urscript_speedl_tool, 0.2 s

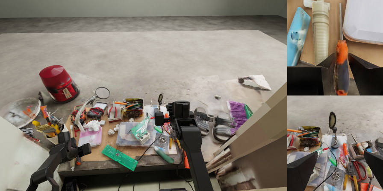R 144 561 405, -6 61 79, 100 2 6, 86. L -408 836 295, -11 95 28, 93 0 36, 21. Camera 858, 0 72 70, 100 0 0

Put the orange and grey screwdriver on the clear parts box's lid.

speedl(in_tool([0.000, 0.000, 0.000, 0.00, 0.00, 0.00]), a=5) # right
rq_move(0) # right
speedl(in_tool([0.029, 0.003, -0.137, 0.00, -0.01, 0.00]), a=5) # left
rq_move(206) # left
